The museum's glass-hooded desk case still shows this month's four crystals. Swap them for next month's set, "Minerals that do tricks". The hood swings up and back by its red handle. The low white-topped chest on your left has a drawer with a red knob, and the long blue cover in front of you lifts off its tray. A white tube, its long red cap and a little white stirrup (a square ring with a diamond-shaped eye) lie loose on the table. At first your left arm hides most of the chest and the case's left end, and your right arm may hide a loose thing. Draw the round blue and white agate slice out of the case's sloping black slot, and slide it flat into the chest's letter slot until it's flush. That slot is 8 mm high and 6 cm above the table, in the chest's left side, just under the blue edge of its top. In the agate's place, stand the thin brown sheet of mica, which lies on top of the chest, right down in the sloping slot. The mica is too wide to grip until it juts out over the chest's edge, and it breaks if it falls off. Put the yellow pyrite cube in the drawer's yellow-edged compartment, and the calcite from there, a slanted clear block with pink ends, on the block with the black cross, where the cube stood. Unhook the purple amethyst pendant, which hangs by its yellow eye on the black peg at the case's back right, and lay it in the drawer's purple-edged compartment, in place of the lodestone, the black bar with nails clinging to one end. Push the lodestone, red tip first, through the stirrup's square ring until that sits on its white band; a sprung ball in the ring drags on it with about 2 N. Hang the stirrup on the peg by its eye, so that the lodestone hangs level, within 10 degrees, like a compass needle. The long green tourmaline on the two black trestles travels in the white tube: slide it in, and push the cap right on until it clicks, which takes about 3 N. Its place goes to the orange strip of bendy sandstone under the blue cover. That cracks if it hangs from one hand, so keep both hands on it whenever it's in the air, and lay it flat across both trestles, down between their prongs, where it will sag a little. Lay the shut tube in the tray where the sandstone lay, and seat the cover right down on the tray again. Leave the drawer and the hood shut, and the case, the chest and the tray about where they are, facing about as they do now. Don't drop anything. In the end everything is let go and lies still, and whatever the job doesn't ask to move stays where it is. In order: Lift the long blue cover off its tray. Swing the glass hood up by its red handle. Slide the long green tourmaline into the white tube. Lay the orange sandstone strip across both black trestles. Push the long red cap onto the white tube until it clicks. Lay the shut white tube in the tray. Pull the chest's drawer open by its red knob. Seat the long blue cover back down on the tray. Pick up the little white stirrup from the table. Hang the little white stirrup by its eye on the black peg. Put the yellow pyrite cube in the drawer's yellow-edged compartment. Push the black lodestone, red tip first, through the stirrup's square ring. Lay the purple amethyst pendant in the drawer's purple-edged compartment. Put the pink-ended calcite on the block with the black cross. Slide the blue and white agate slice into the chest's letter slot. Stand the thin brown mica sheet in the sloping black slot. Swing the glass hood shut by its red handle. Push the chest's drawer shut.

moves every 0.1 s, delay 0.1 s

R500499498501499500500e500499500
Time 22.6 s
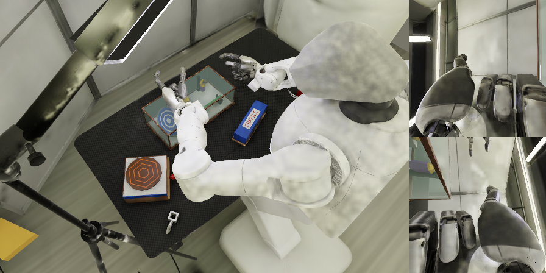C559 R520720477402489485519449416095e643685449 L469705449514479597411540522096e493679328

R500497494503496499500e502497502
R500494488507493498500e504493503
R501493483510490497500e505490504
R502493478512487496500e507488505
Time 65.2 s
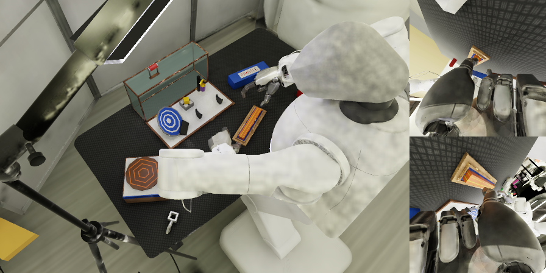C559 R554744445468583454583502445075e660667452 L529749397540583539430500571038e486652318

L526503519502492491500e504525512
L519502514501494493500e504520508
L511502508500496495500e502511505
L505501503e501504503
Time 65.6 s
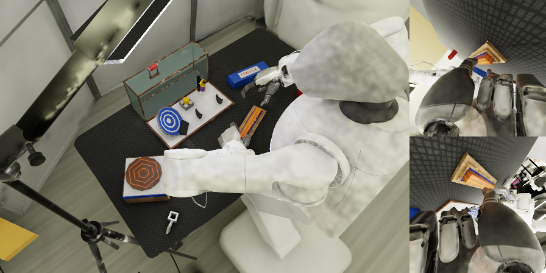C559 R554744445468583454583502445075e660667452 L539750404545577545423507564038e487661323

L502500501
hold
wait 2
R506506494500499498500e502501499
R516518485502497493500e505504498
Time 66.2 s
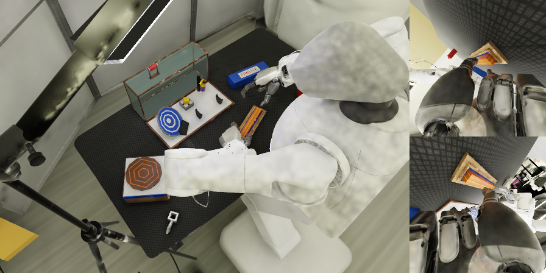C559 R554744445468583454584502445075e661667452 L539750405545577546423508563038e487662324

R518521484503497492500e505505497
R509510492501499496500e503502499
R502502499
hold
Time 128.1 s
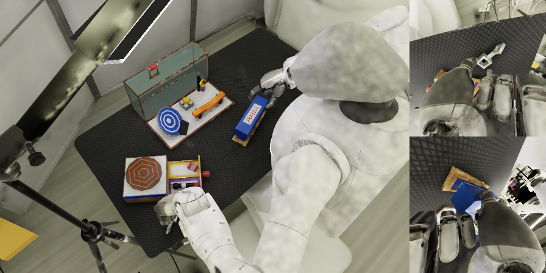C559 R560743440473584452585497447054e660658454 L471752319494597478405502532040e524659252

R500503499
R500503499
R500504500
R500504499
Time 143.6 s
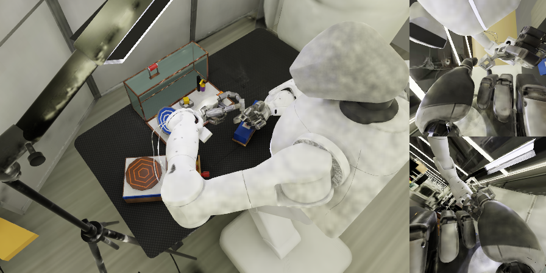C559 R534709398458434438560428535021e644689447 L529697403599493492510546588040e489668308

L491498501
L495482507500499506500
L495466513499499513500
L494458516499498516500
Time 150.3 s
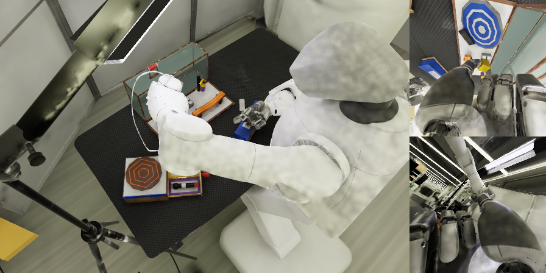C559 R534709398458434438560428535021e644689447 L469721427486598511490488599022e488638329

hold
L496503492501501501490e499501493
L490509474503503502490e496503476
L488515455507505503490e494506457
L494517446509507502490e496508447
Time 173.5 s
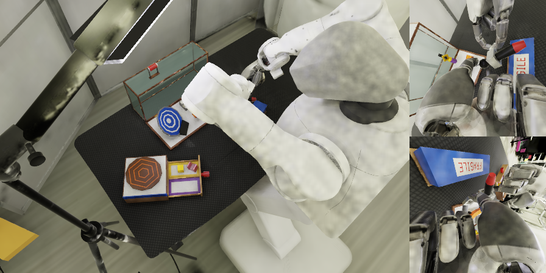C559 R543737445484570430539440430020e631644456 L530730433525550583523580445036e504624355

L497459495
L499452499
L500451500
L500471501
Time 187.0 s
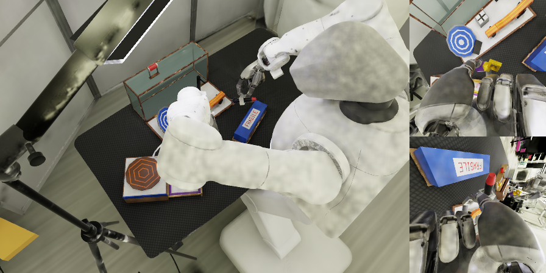C559 R543737445484570430539440430020e631644456 L489720395487571569567558454021e492620315

L488496484496498501490e504492494
L493498491e502496496
L498499497e501499498
hold
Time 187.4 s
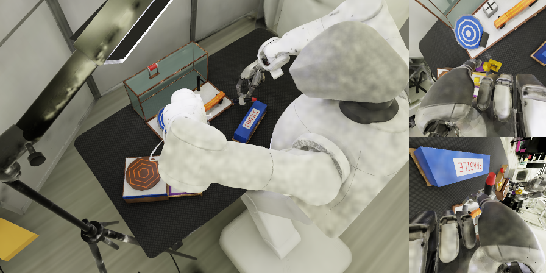C559 R543737445484570430539440430020e631644456 L485719389484574565568556453021e494617313

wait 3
L500506496497502502490e501498506
L499522483490508507490e502496520
L497539466482517513490e504495536
L495548453476525516490e508497551
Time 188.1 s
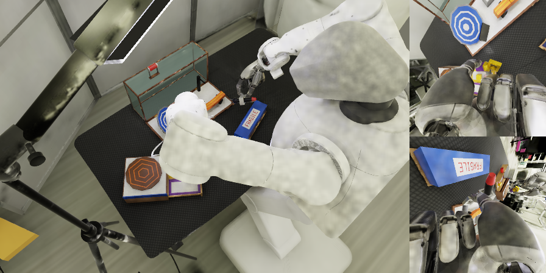C559 R543737445484570430539440430020e631644456 L485726383484579558558556441021e495616319

L493547446473532517490e512501560
L491538446472536515490e517506562
L489529451473536513490e520511560
L490519461477533509490e521513552
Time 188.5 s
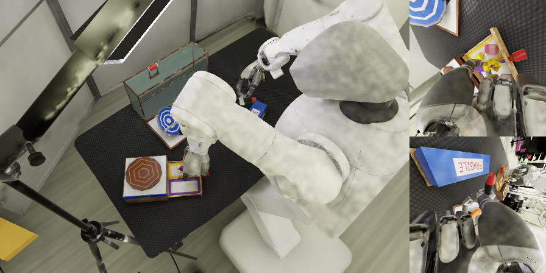C559 R543737445484570430539440430020e631644456 L481746358484595527502528404021e501618344

L493511472483527505490e519512539
L496505485490516503490e513508523
L498502495496506501490e505504509
hold
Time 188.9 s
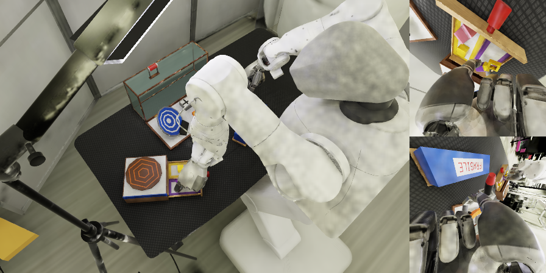C559 R543737445484570430539440430020e631644456 L479749350485598515476511404021e506621357

hold
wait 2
L500502500
L500503500501500501490
L500504500e509504512
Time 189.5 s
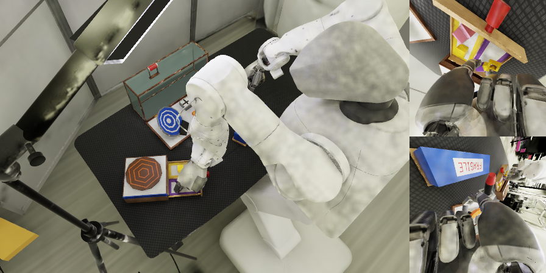C559 R543737445484570430539440430020e631644456 L479750350484598516475511404021e507622358

L501504499501500501490e511504515
hold
L500502499
L500503500
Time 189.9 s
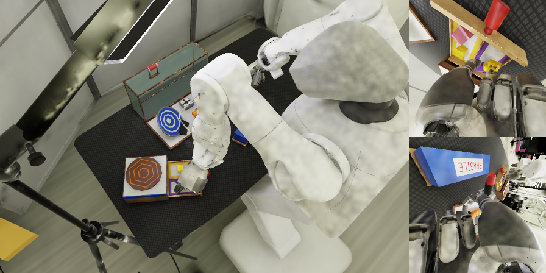C559 R543737445484570430539440430020e631644456 L479751350484597517475512404021e509623361

L500504500
L500504500
L500503500e504503506
Le504501505
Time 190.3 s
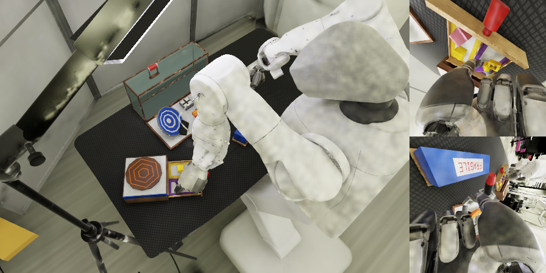C559 R543737445484570430539440430020e631644456 L479752350484597517475512404021e508625361

hold
hold
hold
L500500499500500500516
L500500499500500500516
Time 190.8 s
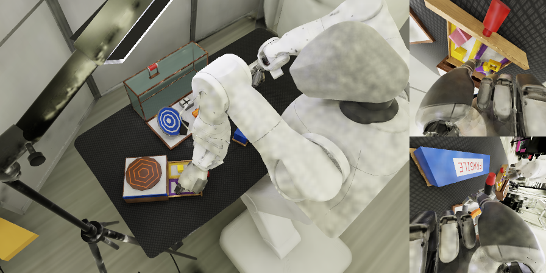C559 R543737445484570430539440430020e631644456 L479752350484597517475512404021e509625362

L500500500500500500514
hold
hold
hold
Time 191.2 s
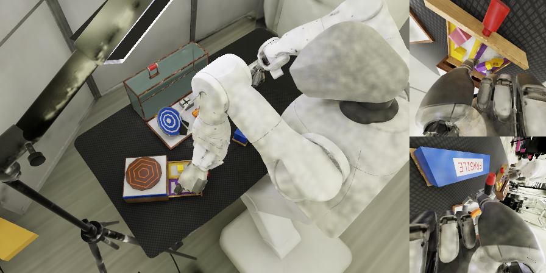C559 R543737445484570430539440430020e631644456 L479752350484597517475512404033e509625362

hold
L500490500
L500481500
L502475507500502498500
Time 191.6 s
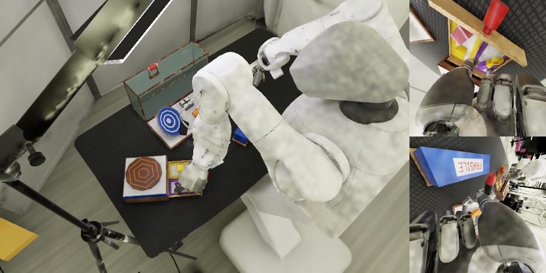C559 R543737445484570430539440430020e631644456 L479750350484597516475512404033e510622362

L505472513499503496500
L503483509
L501496503
hold
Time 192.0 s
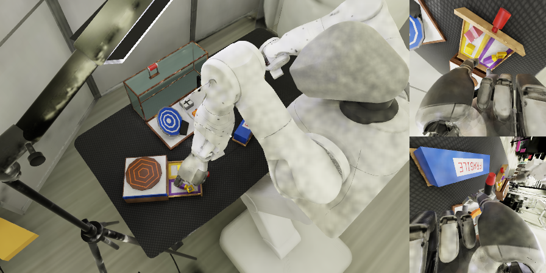C559 R543737445484570430539440430020e631644456 L480741353487598516473512405033e515614361

hold
L502503505499501499500e499502500
L508510518498504495500e496507502
L513515530496506492500e493512502
L514514534495506492500e491515502
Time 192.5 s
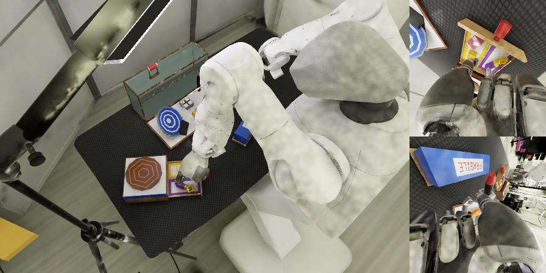C559 R543737445484570430539440430020e631644456 L484745361495599513468511406033e514617361

L511511530496505494500e492514502
L506507520497503497500e495510502
L502503507e498504501
hold
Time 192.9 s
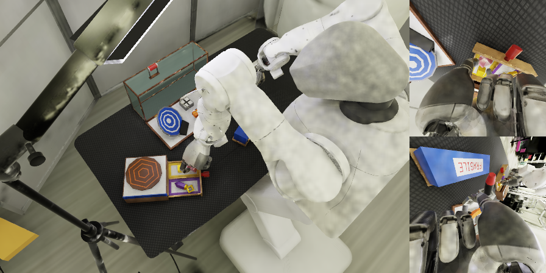C559 R543737445484570430539440430020e631644456 L487748369501600508464508407033e511621362

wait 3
L500501500
L500503500
L500504500
L500504500e510502510
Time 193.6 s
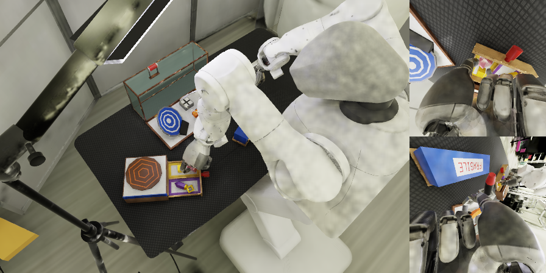C559 R543737445484570430539440430020e631644456 L487749369501600508464508407033e512622363

L500503500e512501511
L500503501
L500503501
L500503500
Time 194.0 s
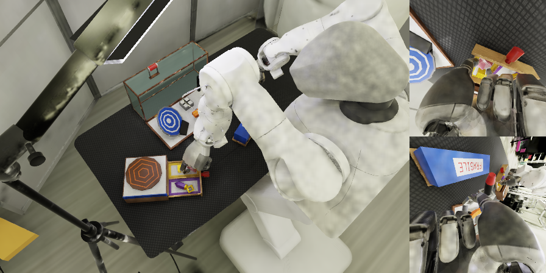C559 R543737445484570430539440430020e631644456 L487750369501600508464508407033e514623365

L501504500
L501504500
L500504500
L500504500
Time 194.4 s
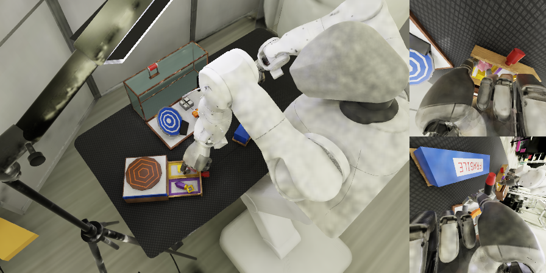C559 R543737445484570430539440430020e631644456 L487752369501600508464508407033e513624366

L500504500
L500503501
hold
hold
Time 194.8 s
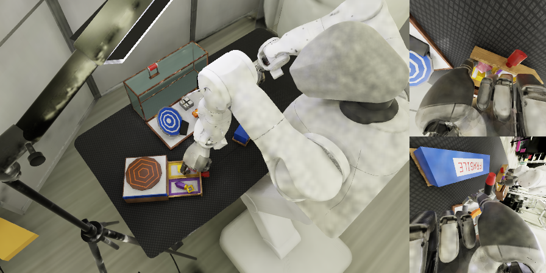C559 R543737445484570430539440430020e631644456 L487753369501600508464508407033e513625366

hold
hold
L501500500500500500467
L500500500500500500467
L500500500500500500479
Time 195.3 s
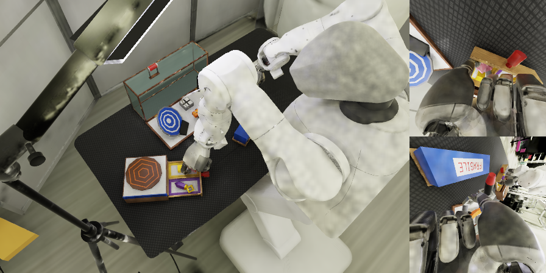C559 R543737445484570430539440430020e631644456 L487753369501600508464508407024e513625366

L500500500500500500479
L500500500500500500479
L500490500
L500480500
L499487500
L500497500
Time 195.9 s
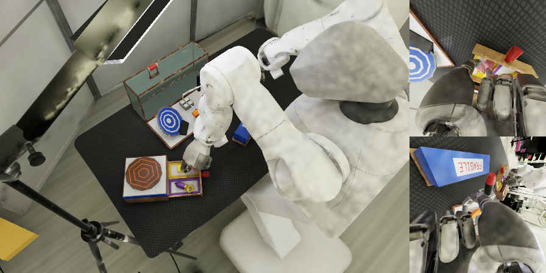C559 R543737445484570430539440430020e631644456 L487749369501600508464508407024e514622365

hold
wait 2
L499500502501501500490e500499499
L498500509502504499490e500499499
L497500517503508499490e499500499
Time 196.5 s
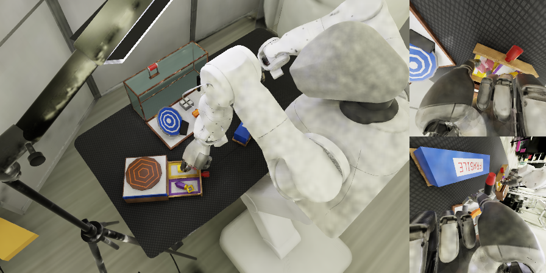C559 R543737445484570430539440430020e631644456 L486748371502600510462510408024e514621365

L496499524504512498490e499500499
L495499530504516498490e499500499
L495498534504519498490e499500499
L497497537505521498490e499500499
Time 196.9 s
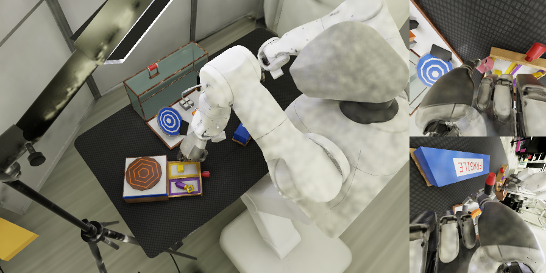C559 R543737445484570430539440430020e631644456 L485748381506599514444515418024e514621364

L498495540505522498490e499500499
L498493541504524499490e499500499
L499492539503525500490e499500499
L500491538502525500490e499500499
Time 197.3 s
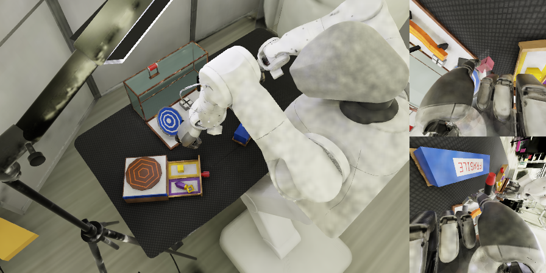C559 R543737445484570430539440430020e631644456 L484745401515597516417521448024e513621364

L500489535501525501490e499500499
L499488532500525502490e499500499
L498488529499523503490e499500499
L498488526498522504490e498500499
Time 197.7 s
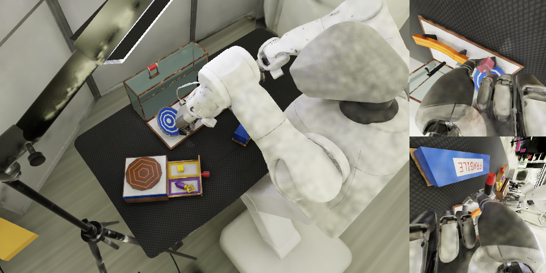C559 R543737445484570430539440430020e631644456 L483740415517598510403519483024e513621363

L497489521497520505490e498500499
L496490517498517505490e499500499
L496491514498514505490e499500499
L497492511498511504490e499500499
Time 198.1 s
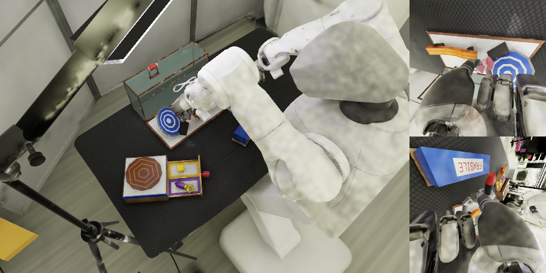C559 R543737445484570430539440430020e631644456 L482736422512599503401512506024e513621363

L497494508498507503490e500500500
L498496505499504502490e500500500
Le500500500
hold
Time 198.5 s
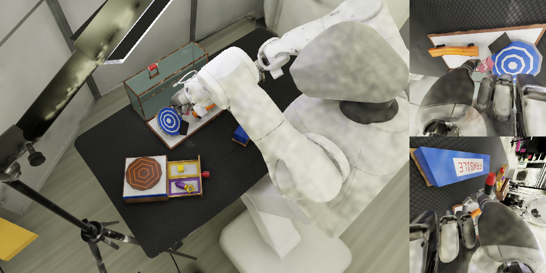C559 R543737445484570430539440430020e631644456 L481734424508600500402508516024e512621363

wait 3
L502501502500501499490e499501500
L507503509500505498490e497505500
L515506519501510498490e495511501
L521508526502514497490e492516501
